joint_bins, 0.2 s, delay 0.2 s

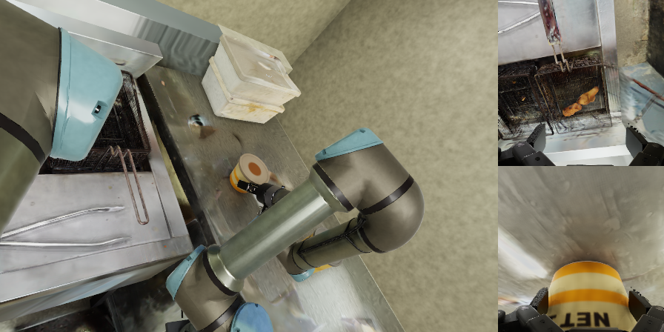R joints 33 -64 137 -197 -59 -37, 508 -521 50, 70 -11 -71, 15 99 0, 88. L joints 73 -126 112 -104 -82 -15, 380 311 418, 47 1 -88, -3 100 0, 88. Camera -49 207 776, 53 -61 -58, -23 -77 60

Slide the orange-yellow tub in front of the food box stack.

138 137 109 134 121 139 255 128 128 128 128 128 128 255
